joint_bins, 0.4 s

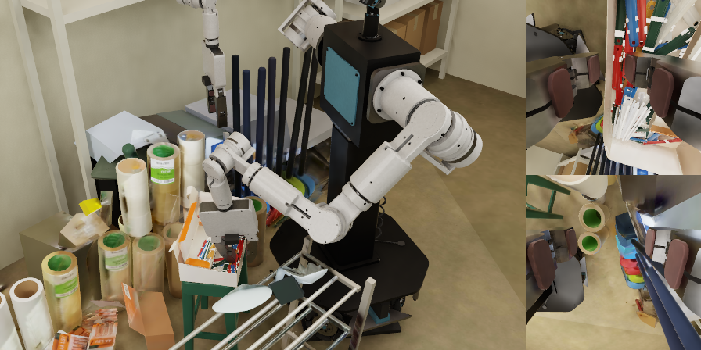R joints 45 47 -45 -97 122 78 38, 352 -445 661, -2 0 -100, -2 -100 0, 101. L joints -131 -94 141 -80 -49 104 -128, 440 101 454, -23 -22 -95, 90 -42 -12, 47. Camera 862 1478 1755, -28 -78 -56, -94 34 0

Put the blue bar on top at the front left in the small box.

128 128 128 128 128 128 128 255 128 129 127 129 128 128 128 116
